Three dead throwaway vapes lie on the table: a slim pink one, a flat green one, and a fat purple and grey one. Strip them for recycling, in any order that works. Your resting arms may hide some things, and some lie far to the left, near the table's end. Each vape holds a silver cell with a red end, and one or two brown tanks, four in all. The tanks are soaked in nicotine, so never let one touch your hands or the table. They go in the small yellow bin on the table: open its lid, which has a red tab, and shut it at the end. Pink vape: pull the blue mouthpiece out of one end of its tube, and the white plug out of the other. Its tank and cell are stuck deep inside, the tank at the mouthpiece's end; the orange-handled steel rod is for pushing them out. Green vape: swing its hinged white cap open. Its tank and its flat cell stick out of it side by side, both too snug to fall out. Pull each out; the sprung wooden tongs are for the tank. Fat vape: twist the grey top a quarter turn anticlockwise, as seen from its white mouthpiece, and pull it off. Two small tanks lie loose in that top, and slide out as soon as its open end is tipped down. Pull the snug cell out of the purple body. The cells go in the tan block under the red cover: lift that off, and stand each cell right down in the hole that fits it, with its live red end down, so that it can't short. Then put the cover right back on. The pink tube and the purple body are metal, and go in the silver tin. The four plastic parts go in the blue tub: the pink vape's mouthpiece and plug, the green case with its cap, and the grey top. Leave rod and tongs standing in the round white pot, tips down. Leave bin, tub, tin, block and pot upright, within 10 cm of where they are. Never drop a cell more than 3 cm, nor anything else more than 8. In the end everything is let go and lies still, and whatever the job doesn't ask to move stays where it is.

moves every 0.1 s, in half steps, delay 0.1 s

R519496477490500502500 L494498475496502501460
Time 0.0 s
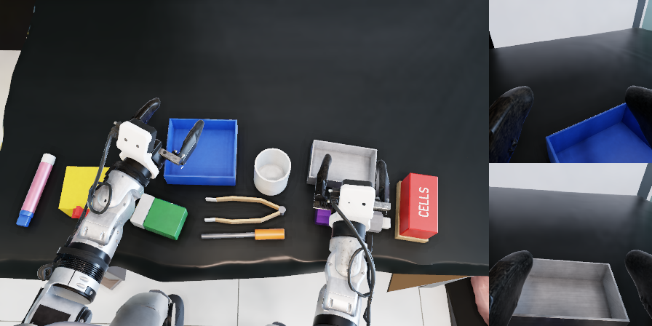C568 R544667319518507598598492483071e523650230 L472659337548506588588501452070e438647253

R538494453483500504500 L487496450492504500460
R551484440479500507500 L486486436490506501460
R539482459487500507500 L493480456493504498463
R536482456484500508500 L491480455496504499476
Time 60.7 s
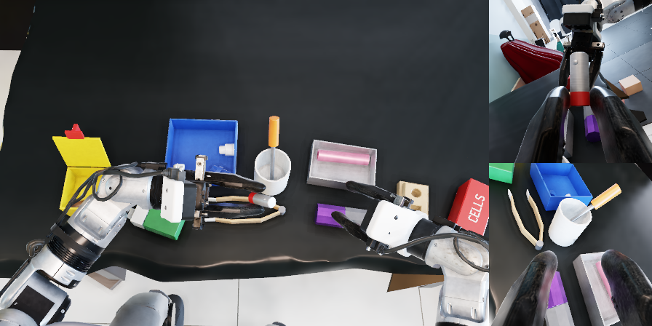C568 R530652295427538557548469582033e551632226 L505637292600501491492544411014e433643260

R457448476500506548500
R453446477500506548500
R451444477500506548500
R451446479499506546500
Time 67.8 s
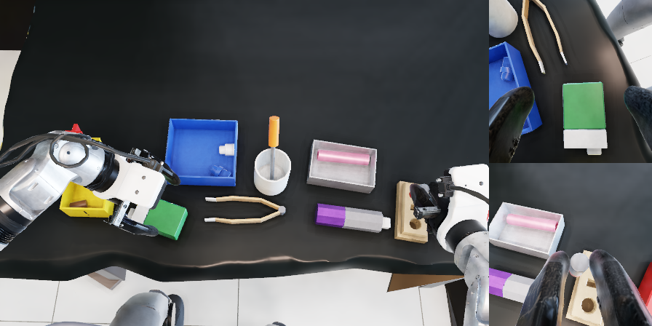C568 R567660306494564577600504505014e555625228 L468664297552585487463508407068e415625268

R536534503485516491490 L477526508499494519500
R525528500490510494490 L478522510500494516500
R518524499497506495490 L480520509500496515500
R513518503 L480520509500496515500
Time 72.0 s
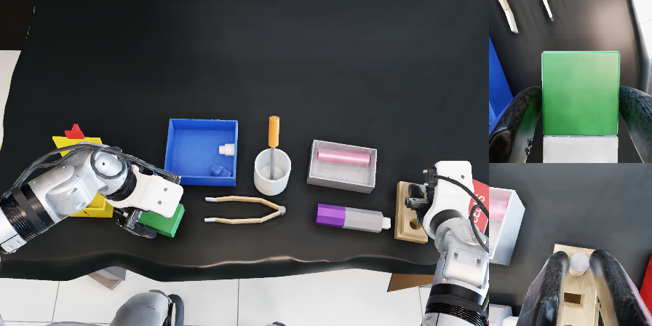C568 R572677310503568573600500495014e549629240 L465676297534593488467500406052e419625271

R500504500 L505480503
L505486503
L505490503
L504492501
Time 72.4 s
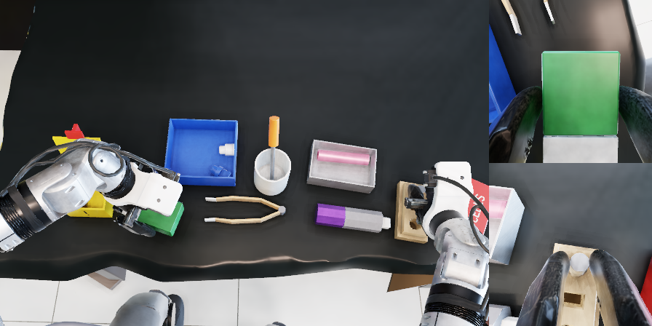C568 R572677310503568573600500496014e549629240 L466674297534593488467500406052e418624271

L502492501
L504494501
L502496501
L502496501
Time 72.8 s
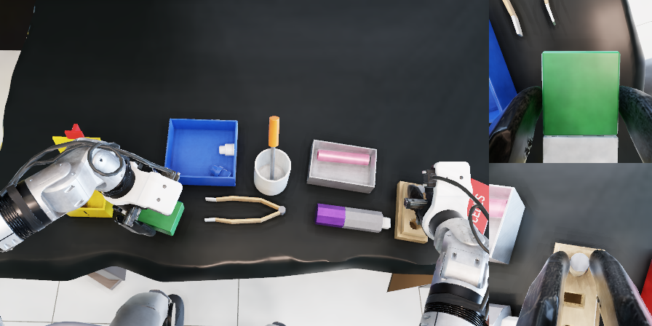C568 R572677310503568573600500496014e549629240 L466674298534593488467500406052e418624271

hold
hold
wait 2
R500500500500500500514 L503496505497494486490
R500500500500500500512 L509492510493486473490
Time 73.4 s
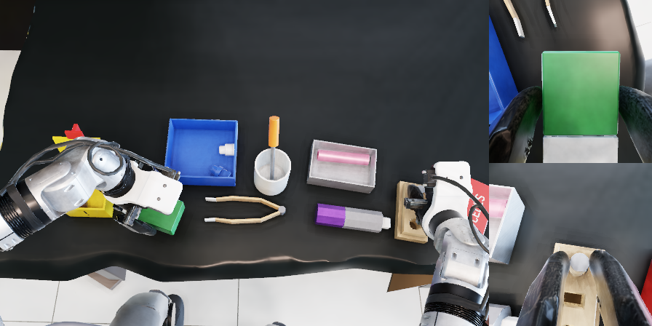C568 R572677310503568573600500496017e549629240 L467673298537592488467501406052e418624271

R500500500500500500508 L510488516491480463490
L513484519492478461490
R497472495500500502500 L516482521493480465490
R491442488503500503500 L515482519494482468490
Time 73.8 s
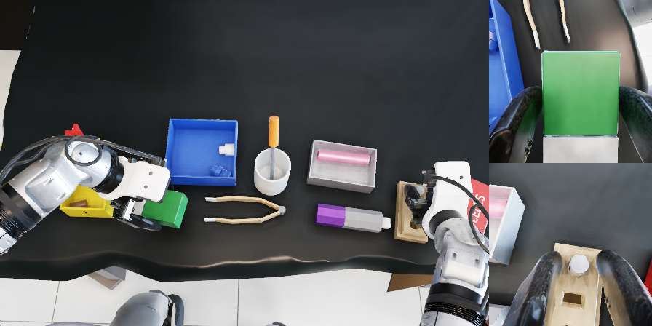C568 R573676309504569573600499496025e550629238 L468671300557582489478501402052e417626269

R484424487505498505500 L512484515495484472490
R458434498515496509500 L512484515493484473490
R435446504521496511500 L517482516492484469490
R437458506521496511500 L514484515493486473490
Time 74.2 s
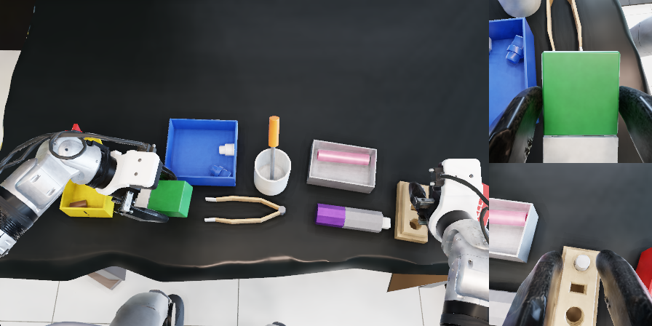C568 R567667307501565576600502497025e552629232 L471668303571570492488501401052e417628267

R435458510523496511500 L514484515494486475490
R430464508523496511500 L517480516493484473490
R431470505519496510500 L516482514494486475490
R431468505519496510522 L517480516493484473490
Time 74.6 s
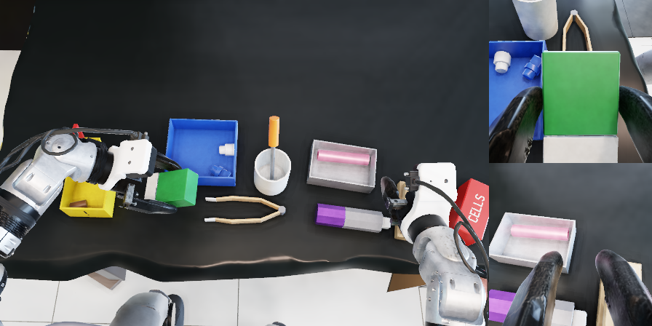C568 R554661309494554584600509501030e549634227 L474664306582557496497498400052e419631267

R427472504519496510522 L519478518493484473490
R432478501517496508512 L518480516494484475490
R432478501518498508500 L519478518494484475490
R428478500518498508500 L523476519491484473490
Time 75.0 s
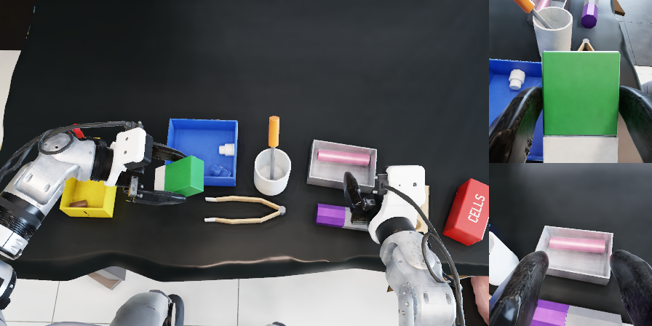C568 R543658309491547588599513503046e546638225 L477660309589546502504495400052e420632266

R430480499517498508500 L523476519492484475490
R428484500515496509500 L523474519492484475490
R423486497515496511500 L528470520491482473490
R429488495515496509500 L525474518492484475490
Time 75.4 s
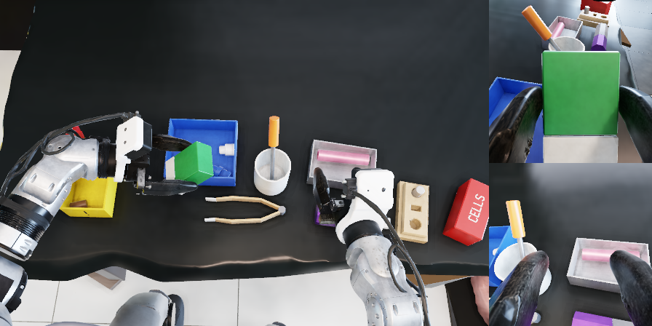C568 R530656310487538592598519506046e541643224 L481655313594531509513490401052e423635266

R427486496517496508500 L528472520492484475490
R422486495517496508500 L532470519489484474490
R426488494515496509500 L531472517490486476490
R424488493515496509500 L534468518492486475490
